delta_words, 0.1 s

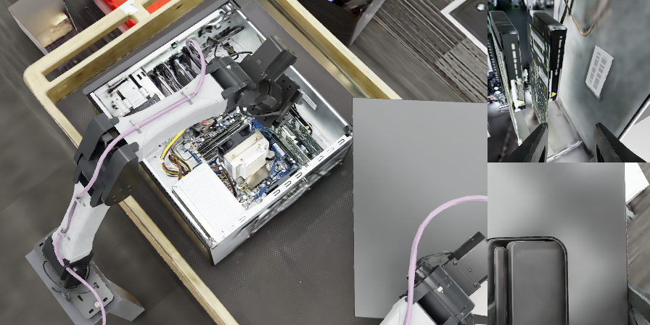R 364 960 107, 48 88 1, -6 5 -100, 75. L 100 1024 498, 54 83 15, 58 -50 64, 32. Camera 1202, 0 94 35, 100 0 0

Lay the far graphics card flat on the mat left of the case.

R right 6 up 5 away 4 tipaway 1 tipright 1 close 40 L right 6 down 31 away 8 tipnear 1 cw 1 tipleft 2 open 1
